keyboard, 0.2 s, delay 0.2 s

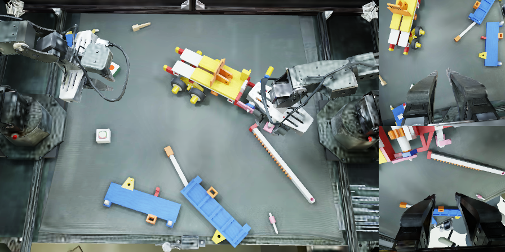R 197 827 312, -4 100 -4, 77 1 -64, 33. L -182 729 381, 55 84 0, -19 13 -97, 15. Camera 993, 0 93 35, 100 0 0

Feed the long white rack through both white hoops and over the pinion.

R> d9 f8 s7 i4 q7 x1 L> a9 r4 s4 k2 q4 l1 x1
